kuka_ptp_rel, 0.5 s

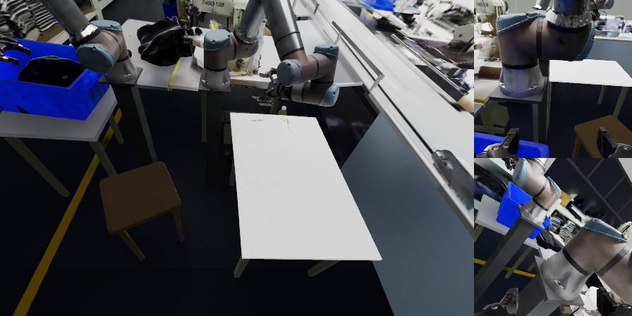R joints -58 -66 107 -59 -111 -46, -206 -404 242, 58 76 -30, 73 -31 62, 88. L joints 183 -67 102 -62 -92 -2, -137 519 236, 8 -89 -46, -99 -10 3, 88. Camera -1012 -243 724, 64 -11 -76, -3 -99 11

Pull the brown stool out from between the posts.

R: PTP_REL {A1 -15.03, A2 15.57, A3 -11.07, A4 -7.88, A5 -0.11, A6 0.64}
L: PTP_REL {A1 12.20, A2 17.06, A3 -9.62, A4 -1.58, A5 3.04, A6 2.96}
